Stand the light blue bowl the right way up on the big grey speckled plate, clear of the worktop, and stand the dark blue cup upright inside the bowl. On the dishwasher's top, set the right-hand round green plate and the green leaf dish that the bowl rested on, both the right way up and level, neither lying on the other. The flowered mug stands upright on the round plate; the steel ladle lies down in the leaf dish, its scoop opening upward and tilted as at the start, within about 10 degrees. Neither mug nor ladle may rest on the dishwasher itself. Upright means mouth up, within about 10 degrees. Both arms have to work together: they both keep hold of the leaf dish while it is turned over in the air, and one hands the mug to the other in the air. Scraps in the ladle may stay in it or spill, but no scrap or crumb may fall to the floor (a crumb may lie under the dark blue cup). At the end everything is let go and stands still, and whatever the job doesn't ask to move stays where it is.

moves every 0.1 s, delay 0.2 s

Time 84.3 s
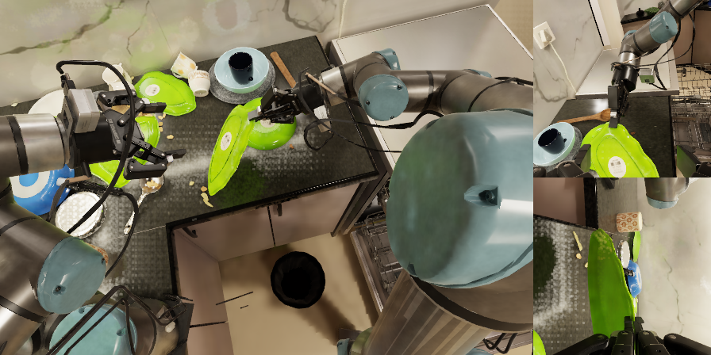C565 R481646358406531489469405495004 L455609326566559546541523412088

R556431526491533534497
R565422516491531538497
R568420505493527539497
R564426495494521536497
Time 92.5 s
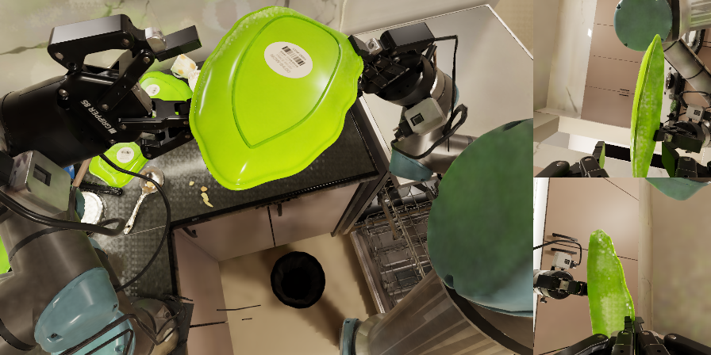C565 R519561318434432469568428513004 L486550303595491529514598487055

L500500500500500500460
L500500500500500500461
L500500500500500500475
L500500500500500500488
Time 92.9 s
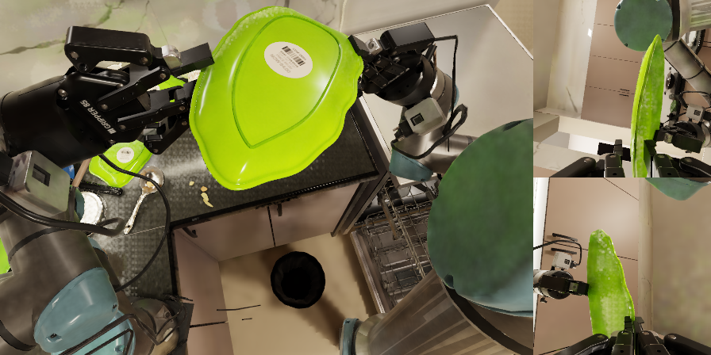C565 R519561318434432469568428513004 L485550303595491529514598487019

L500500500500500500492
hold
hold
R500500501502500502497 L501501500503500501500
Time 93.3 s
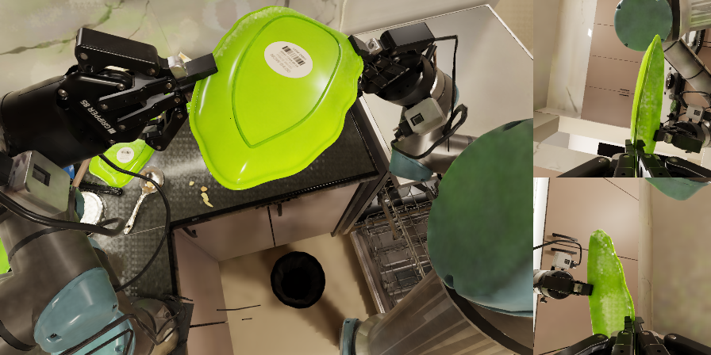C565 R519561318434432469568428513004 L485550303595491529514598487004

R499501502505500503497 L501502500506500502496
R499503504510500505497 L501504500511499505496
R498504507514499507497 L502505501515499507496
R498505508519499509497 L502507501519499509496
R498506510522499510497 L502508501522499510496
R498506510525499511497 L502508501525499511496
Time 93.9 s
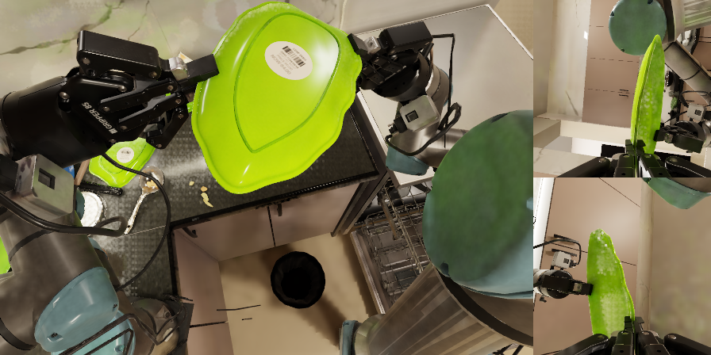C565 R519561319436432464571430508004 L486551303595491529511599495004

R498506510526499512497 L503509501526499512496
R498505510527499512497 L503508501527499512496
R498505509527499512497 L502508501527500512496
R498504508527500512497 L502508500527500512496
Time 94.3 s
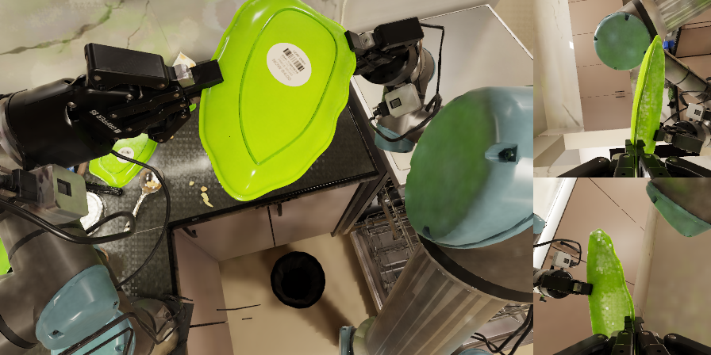C565 R518563322443435451577436495004 L486553303596494528502599514004

R498503507527500512497 L502508500527500512496
R498503507527500512497 L502508500527501512496
R499502506527501512497 L502508500527501512496
R499502505527501512497 L501508500527501512496
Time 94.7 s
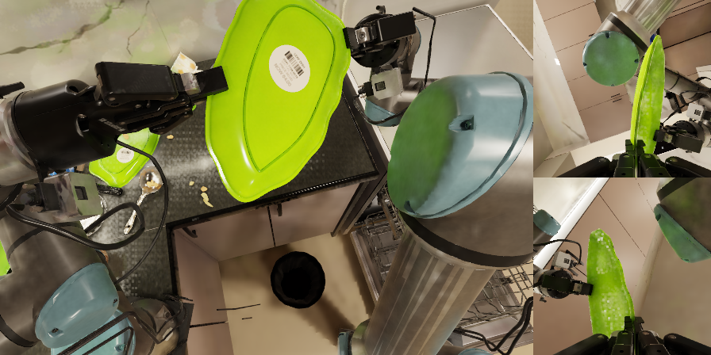C565 R518563324449442436583447482004 L487555303596498528492593536004

R499501504527501512497 L501508500528502512496
R500501504527502512497 L501508500528502512496
R500501503527502511497 L501508500528502511496
R501500502527502511497 L501508500527502511496
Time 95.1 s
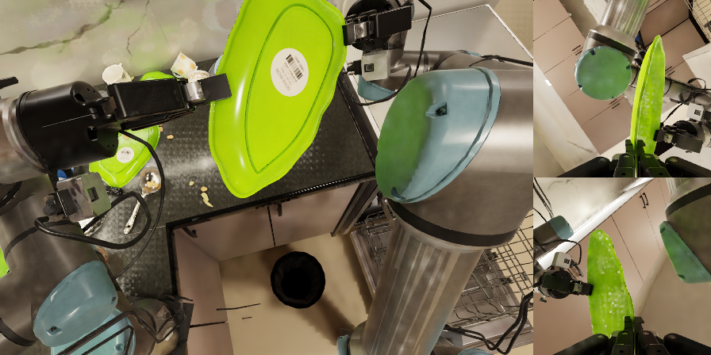C565 R518563325454453425587461471004 L487557302596501526484581556004

R501500501527503511497 L501508500527503511496
R501500500527503511497 L501508500527503511496
R502500499527503511497 L501508500527503511496
R502500498527503511497 L501508500527504511496
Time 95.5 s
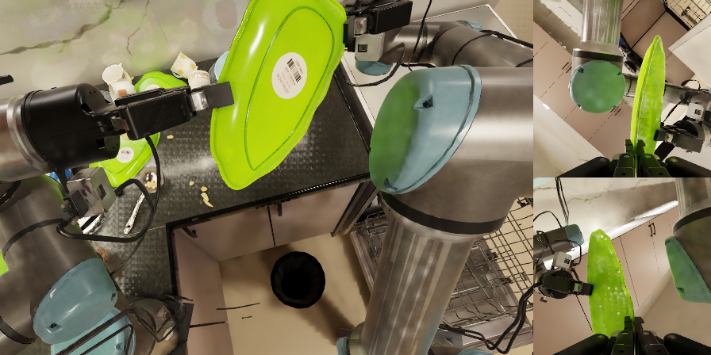C565 R518563326456467417589477462004 L487559302597504525478564573004

R502500498527504510497 L501508500527504511496
R503500496527504510497 L500508500527504511496
R503500496527505510497 L500508500527504510496
R503501495527505510497 L500508500527504510496
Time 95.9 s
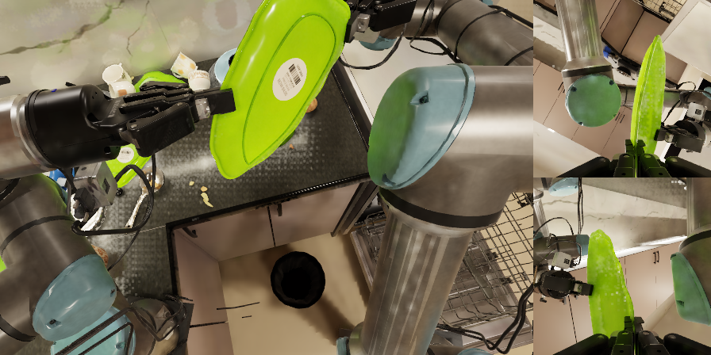C565 R519563325456482412590494456004 L488561302597508523476544586004

R503501494527505510497 L500507499527505510496
R504500492527505510497 L500507499527505510496
R504500491528506510497 L500507499527506510496
R504500490528506510497 L500507499527506510496
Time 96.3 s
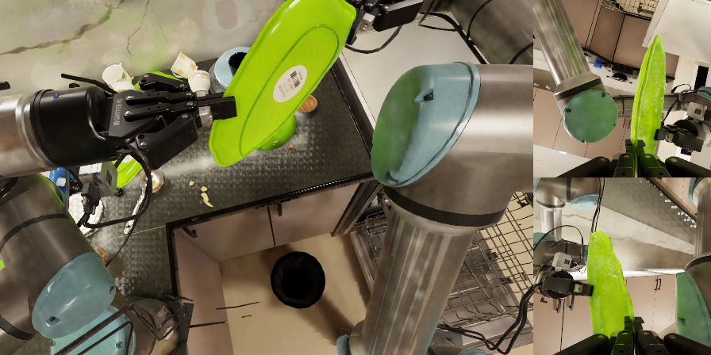C565 R519563324453498412588512453004 L488563302597511522476522595004

R504501490527506510497 L500507499527506510496
R504501489527507509497 L500507499527506509496
R504502489527507509497 L499507499527506509496
R504502488527507509497 L499507499527507509496
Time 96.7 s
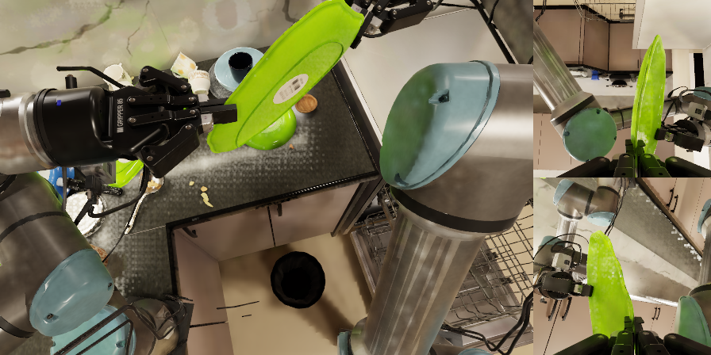C565 R521563322449513415584530454004 L488565301597515520480498598004

R504502487527507509497 L499507499527507509496
R504503486527508509497 L499506498527507509496
R504504485527508509497 L499506498527508509496
R504505485526508508497 L499506498527508508496
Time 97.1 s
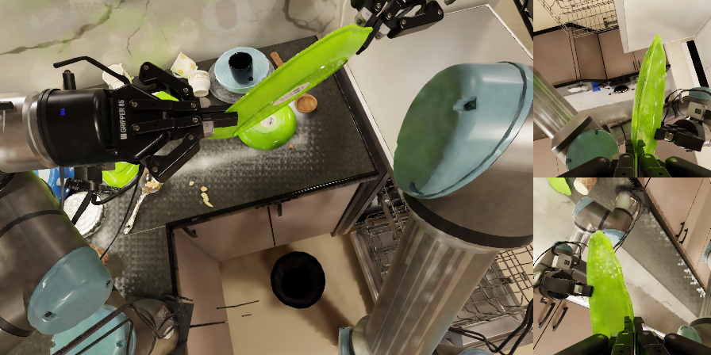C565 R522563319443527423578546458004 L487567301597518518486475596004

R503505484526508508497 L499506498527508508496
R503506484526509508497 L499506498526508508496
R503507483526509508497 L499506498526508508496
R502507483526509508497 L499506498526509508496
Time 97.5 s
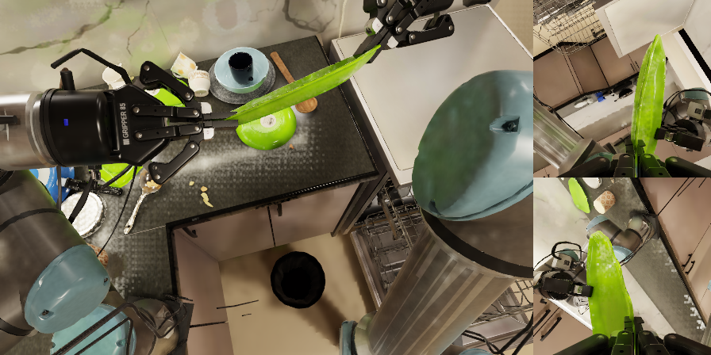C565 R523564315436538434572560465004 L487569301596521516495454589004

R502508482527509508497 L498506498526509508496
R501508482526509508497 L498506498526509507496
R501508483525509507497 L498506498525509507496
R500507486520507506497 L499504498520507505496
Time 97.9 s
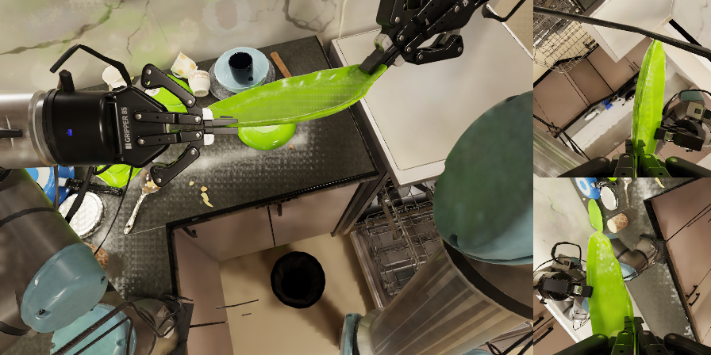C565 R524565311428547448565571474004 L487571300596525515505436577004

R500507487518507505497 L499504498518507505496
R500507488516507505497 L499503498516506504496
R499507489515506504497 L499503499516506504496
R499506491513505504497 L499502499513505503496
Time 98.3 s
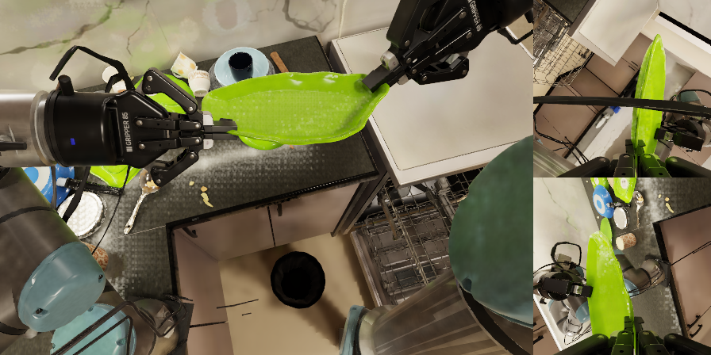C565 R524567308423551462560579484004 L486572300595527513513424564004

R499505492512505503497 L499502499512505503496
R499505492511505503497 L500501499511505503496
R499505492510505503497 L500501499510504502496
R499505493510504503497 L500501498510504502496
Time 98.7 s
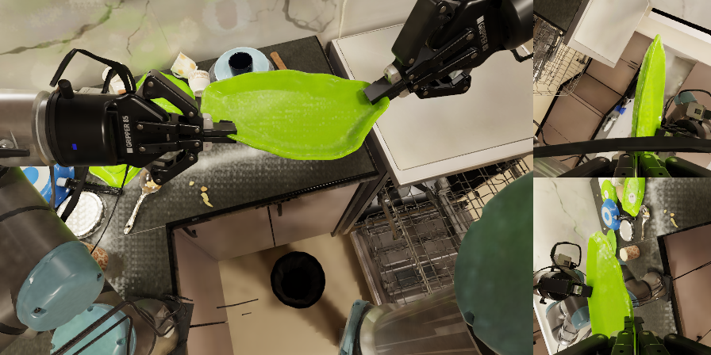C565 R524569305420552471557582491004 L486573300595529512518418554004

R499505493509504503497 L500501499509504502496
R499504494508503502497 L500501499508503502496
R498503495507503502497 L500500498507503502496
R498503495506503502497 L500500499507503501496
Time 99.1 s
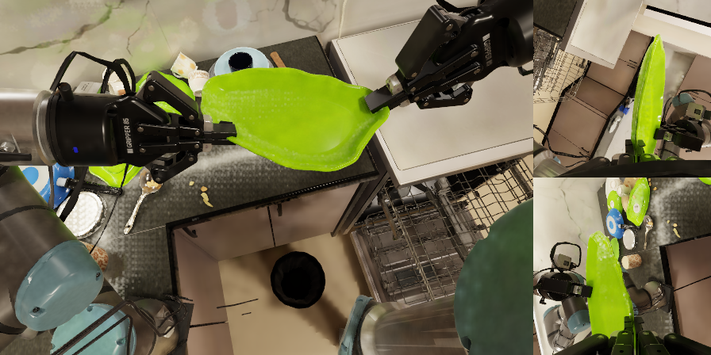C565 R525570303418552478555584496004 L486574299595530512521414547004

R498503496505503502497 L500500499506503501496
R498503496505503502497 L500500499506503501496
R498503496505503501497 L500500499505503501496
R499502497505502501497 L500500499505503501496
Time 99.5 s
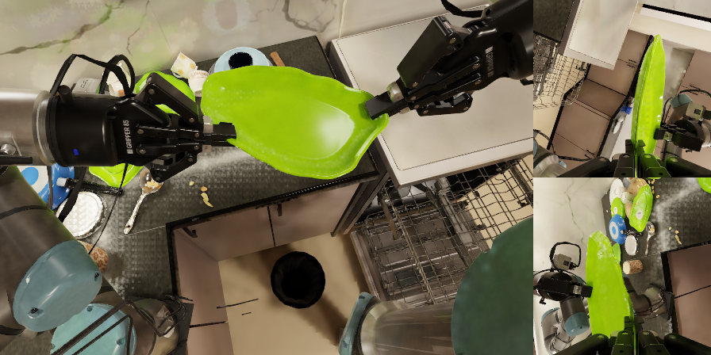C565 R525570302417552483553585499004 L486574299595530511523412541004

R499502497504502501497 L501500499504502501496
R499502497504502501497 L501500499504502501496
R499502497504502501497 L501500499504502501496
R499502497504502501497 L500500499504502501496
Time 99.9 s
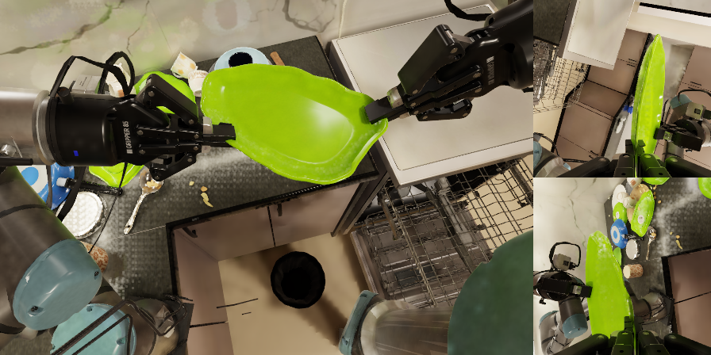C565 R525571301416552486553585501004 L486574299594531511525411537004

R498502497504502501497 L500500499504502501496
R498502497504502501497 L500500499504502501496
R498502497504502502497 L500500499504502501496
R498502497504502502497 L500500499504502501496
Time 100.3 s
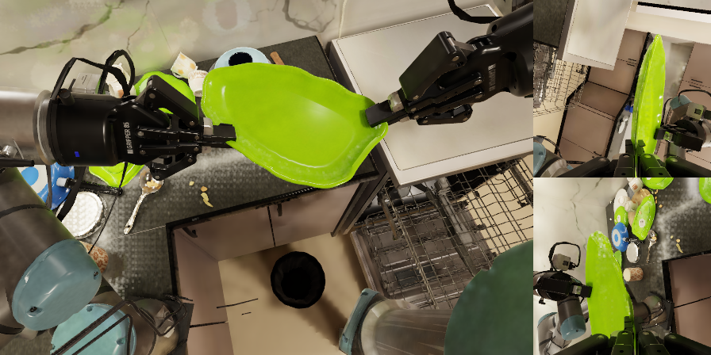C565 R525572301415552489552585503004 L486575299594532510527410534004

R498502498503502501497 L500499499504502500496
R499501498
hold
hold
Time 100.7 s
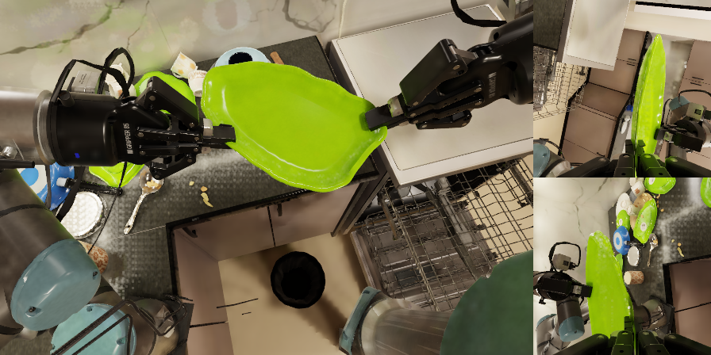C565 R524572300415552492551586505004 L485575299594532510528409531004

hold
hold
hold
hold
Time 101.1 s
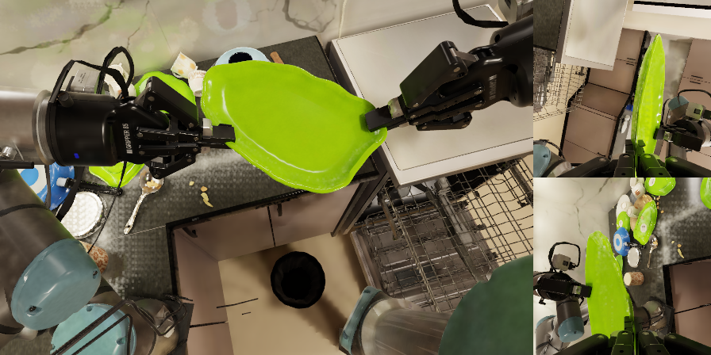C565 R524572300415552493551586506004 L485575299594532510528409530004

L501500499500500500540
L500499499500500500540
L500499499500500500540
L500500499500500500540
L500500500500500500540
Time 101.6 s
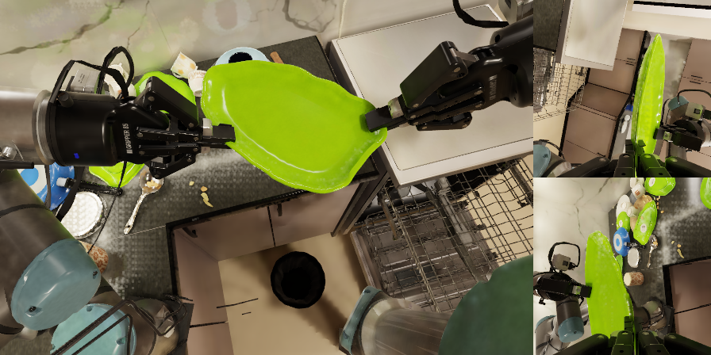C565 R524572300415552493551586506004 L485575299594532510528409529009

L500500500500500500540
L500500500500500500540
L500500500500500500540
L500500500500500500536
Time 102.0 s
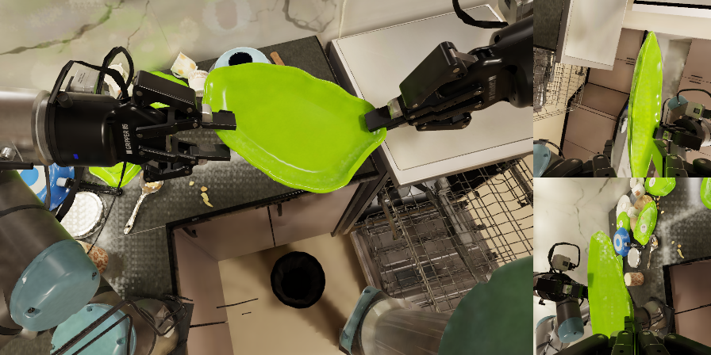C565 R524572300415552493551586506004 L485575299594532510528409529048

L500500500500500500524
L500500500500500500509
hold
hold
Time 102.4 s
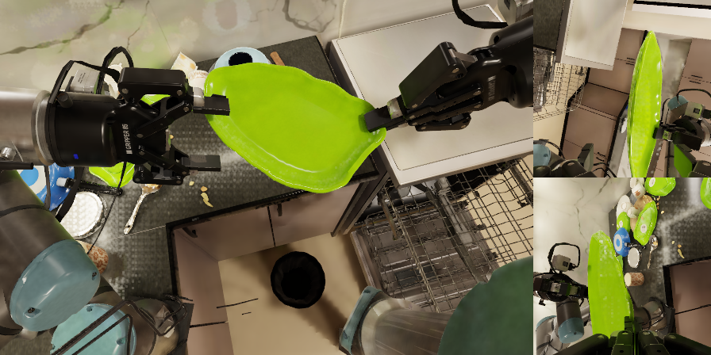C565 R524572300415552493551586506004 L485575299594532510528409529085

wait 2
R506504514499503506497
R523515548496511519497
R554534592492525535497
R552532586492524533497
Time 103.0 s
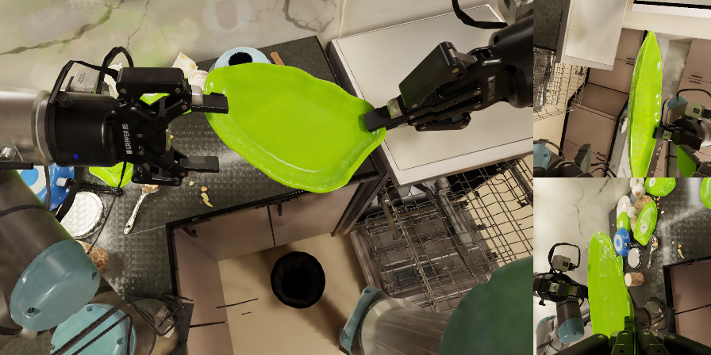C565 R525572300414551493550586505004 L485575299594532510528409529088

R584554611490537542497
R570545584492530532497
R597568595491541536497
R577556570493532526497
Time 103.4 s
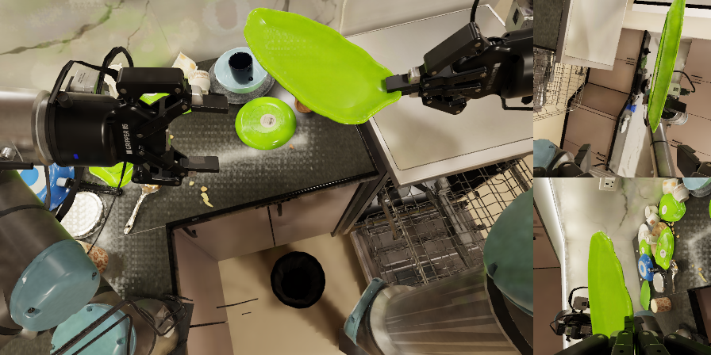C565 R537580321404525509524597492004 L485575299594532510528409529088

R591571569491538527497
R581567554491534522497
R562552539492526516497
R542536524494517510497
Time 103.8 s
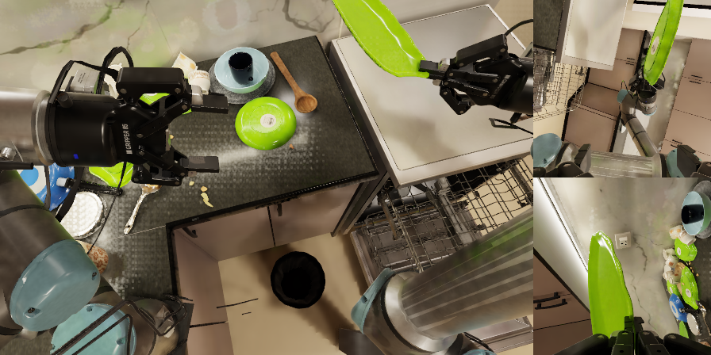C565 R557594341407502537495598482004 L485575299594532510528409529088

R523521512497509506497
R512511506498505503497
R506505503
R503503501
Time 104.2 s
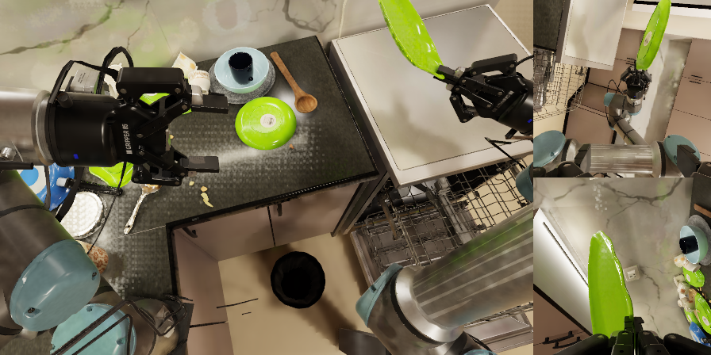C565 R568604348415495552481596479004 L485575299594532510528409529088

R502501501
hold
hold
hold
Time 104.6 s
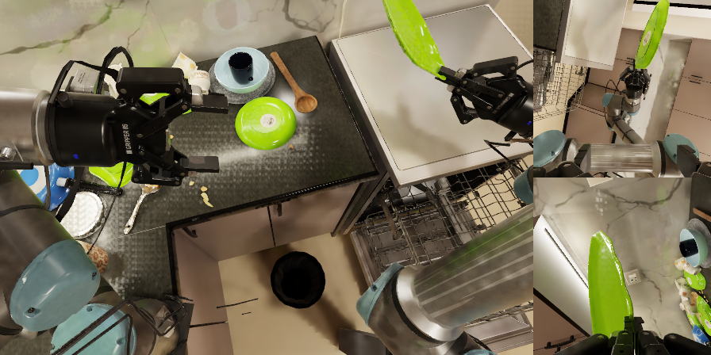C565 R570606349416494554480596479004 L485575299594532510528409529088

hold
R502501503501501500497
R512505513502505499497
R528512529502512498497
R549522546502520496497
R571535561502528494497
R592551571500534491497
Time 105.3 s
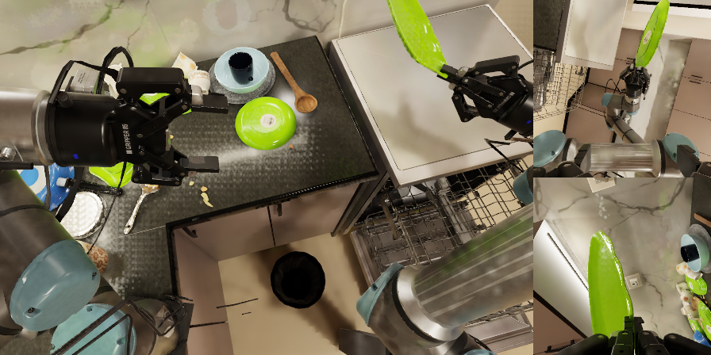C565 R572607352418494557479596480004 L485575299594532510528409529088

R577544557500528492497
R589559558497531488497
R600575555493533485497
R582564542494527487497
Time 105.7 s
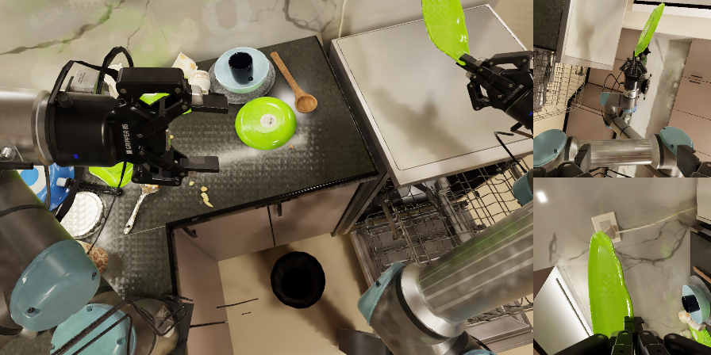C565 R590616367434498575481597486004 L485575299594532510528409529088

R594582539489529483497
R601597531485529480497
R581580522487522483497
R587593514483522481497
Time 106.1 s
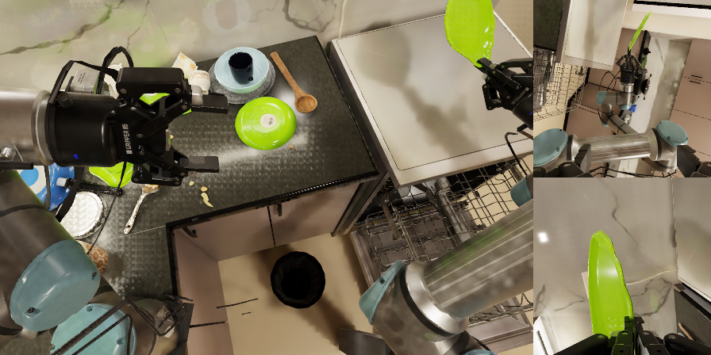C565 R612632378455508589489598485004 L485575299594532510528409529088

R586601505480520480497
R567581501483515484497
R567587494481514483497
R560583489481512484497
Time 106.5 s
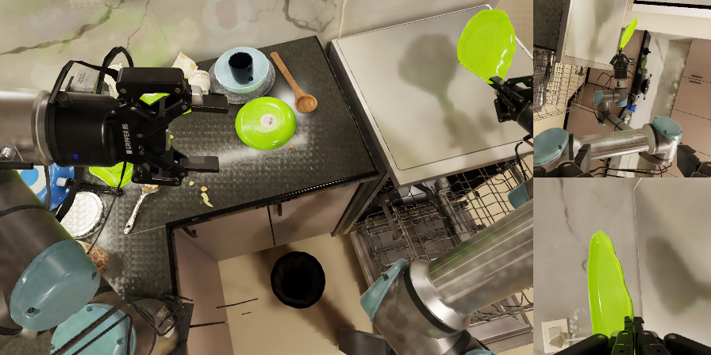C565 R633654383476526593500596473004 L485575299594532510528409529088

R554578486482510485497
R542564486485508488497
R528544489489505492497
R517526493493503495497
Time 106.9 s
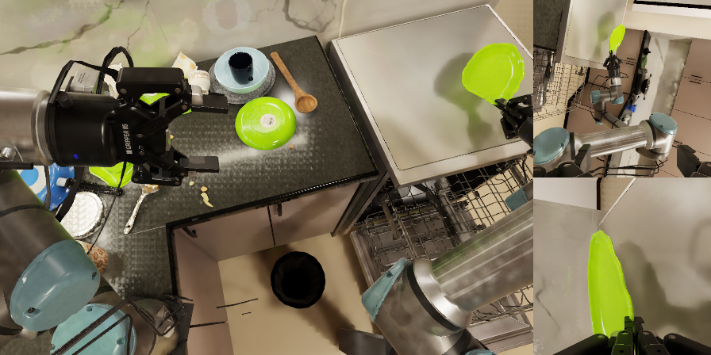C565 R648674381490542590509590458004 L485575299594532510528409529088

R509514496496501498497
R505506498
R502503499
hold
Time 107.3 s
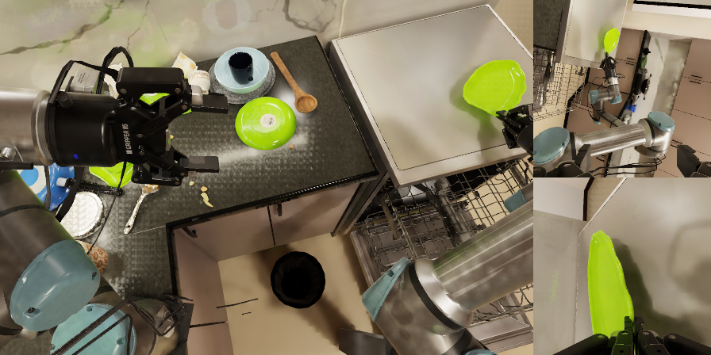C565 R653682379495549587512587451004 L485575299594532510528409529088

hold
hold
hold
hold
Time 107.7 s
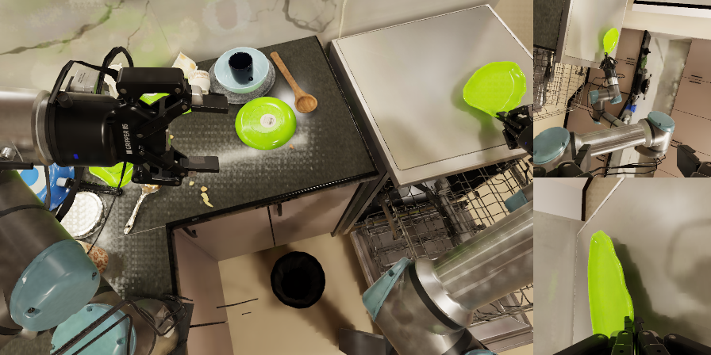C565 R653683379495550586512586451004 L485575299594532510528409529088

R500506500
R500518501
R500524501
R500521501
R499515500
R499508500
R499504500
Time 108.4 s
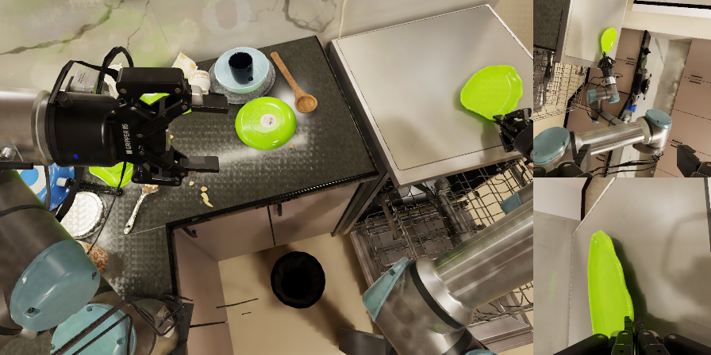C565 R654687379495550587512586451004 L485575299594532510528409529088

R499502500
hold
hold
hold
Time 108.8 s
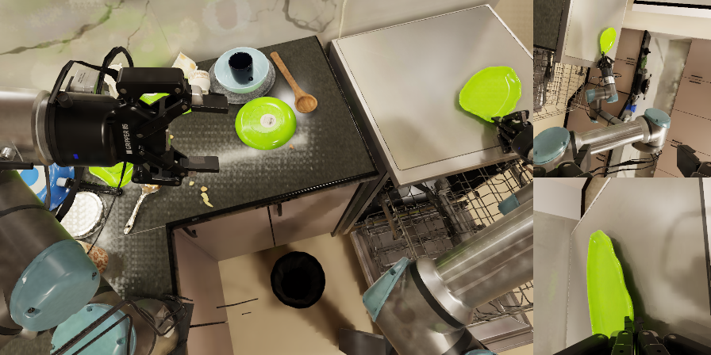C565 R653689379495550587512586451004 L485575299594532510528409529088

R500500499501500500514
R500500497501500500512
R500499494500500500512
R501498491500500500512
R501498490500500500507
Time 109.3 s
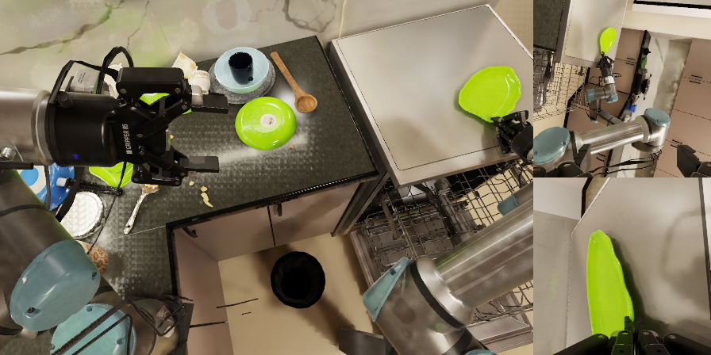C565 R653689379495549587512587451006 L485575299594532510528409529088

R501496490
R501496492
R501492490
R502488488
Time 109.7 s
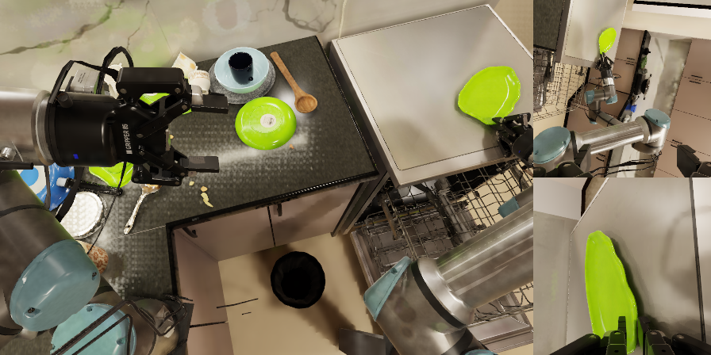C565 R653689377495549587512587451016 L485575299594532510528409529088

R502484486
R502485487
R501488490
R501492493
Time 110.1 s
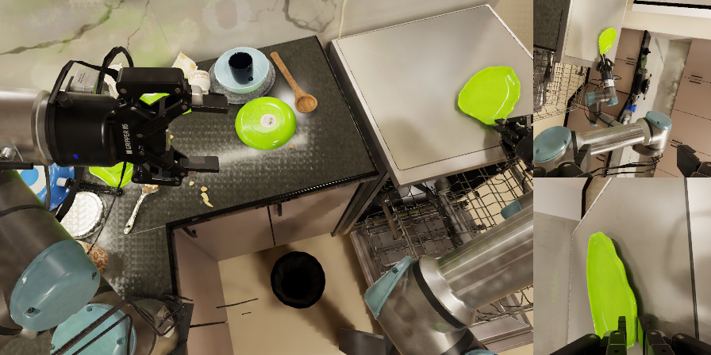C565 R653687374495549587512587451016 L485575299594532510528409529088

R501495496
R501496498
R501497499
R501498499
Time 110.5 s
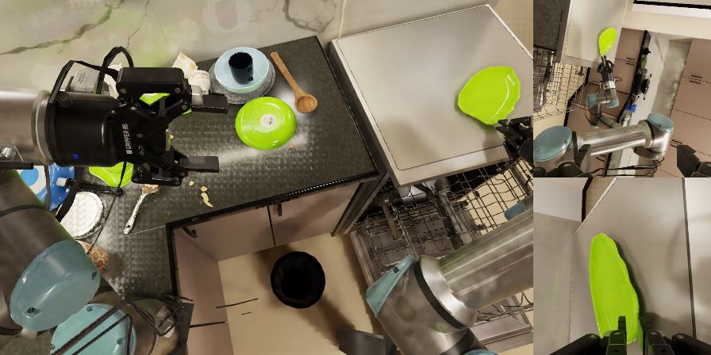C565 R654685372495549587512587451016 L485575299594532510528409529088

R501498500
hold
hold
hold
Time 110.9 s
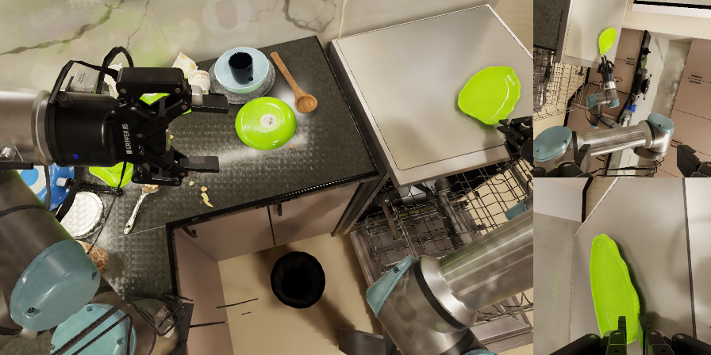C565 R654685372495549587512587451016 L485575299594532510528409529088

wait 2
R499495499500500500526
R497489498500500500526
R496483497500500500526
R495480496500500500526
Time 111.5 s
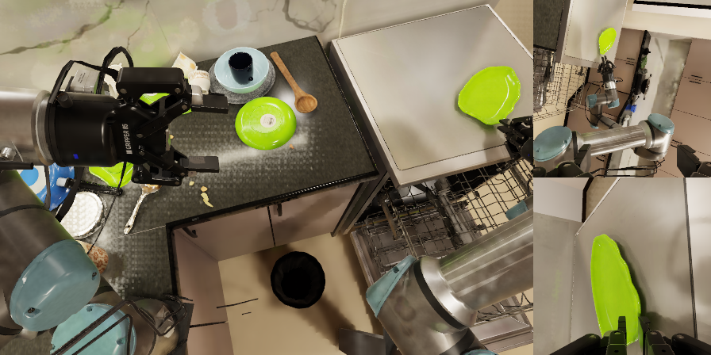C565 R654684372495549587512587451016 L485575299594532510528409529088

R495478495500500500518
R495477495
R494477495
R494476495
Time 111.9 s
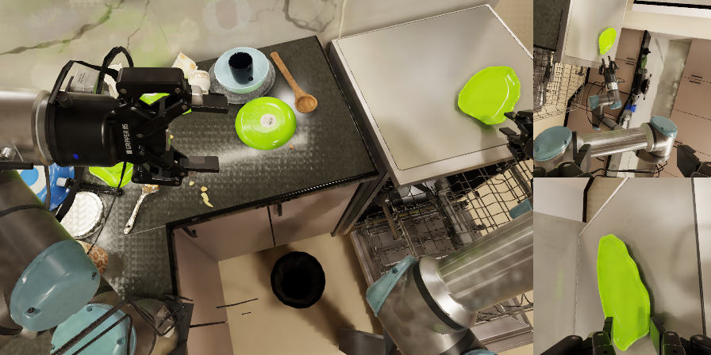C565 R653679371495549587512587451042 L485575299594532510528409529088

R495481496
R496487497
R497492498
R498496499
